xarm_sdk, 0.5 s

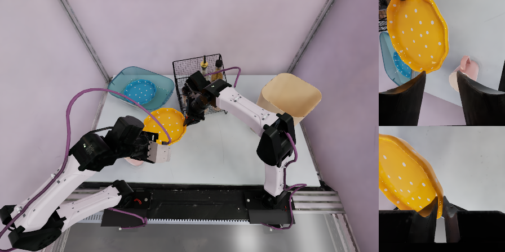R 295 46 176, 15 48 -86, 1 -87 -49, 7. L 169 183 234, 43 -42 -80, -84 13 -52, 50. Camera -124 8 849, 51 3 -86, 1 -100 -3
right.set_servo_cartesian([294.9, 46.4, 176.1, -150.6, -7.7, -3.9])
right.set_gripper_position(73)
left.set_servo_cartesian([168.7, 183.0, 234.2, -146.7, -17.5, -109.7])
left.set_gripper_position(494)

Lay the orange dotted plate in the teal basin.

right.set_servo_cartesian([293.9, 45.5, 176.7, -150.7, -8.0, -3.7])
right.set_gripper_position(0)
left.set_servo_cartesian([173.6, 175.9, 225.4, -148.7, -17.1, -109.4])
left.set_gripper_position(498)
